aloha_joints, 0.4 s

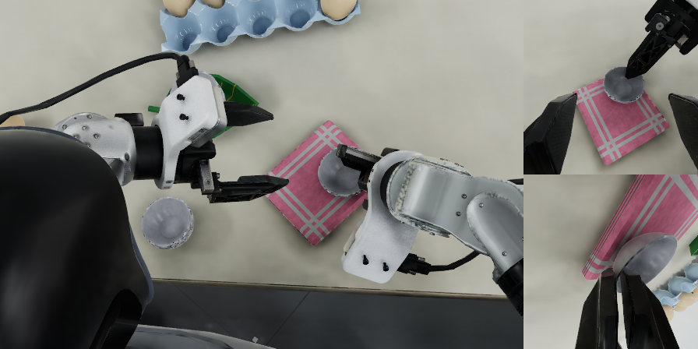R joints -28 -57 29 -19 -53 -32 46, 266 -100 29, 41 43 -80, 13 84 52, 4. L joints -45 46 -24 -31 -45 57 -23, 257 -15 111, 28 -81 -51, -94 -33 1, 67. Camera -17 -195 727, 36 27 -89, 12 -96 -24
[-0.780, 0.795, -0.421, -0.541, -0.794, 1.001, -0.393, 0.82, -0.489, -0.991, 0.506, -0.329, -0.927, -0.558, 0.806, 0.05]

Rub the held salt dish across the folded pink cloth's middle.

[-0.780, 0.795, -0.421, -0.541, -0.794, 1.001, -0.393, 0.83, -0.534, -0.899, 0.546, -0.376, -0.913, -0.491, 0.959, 0.00]
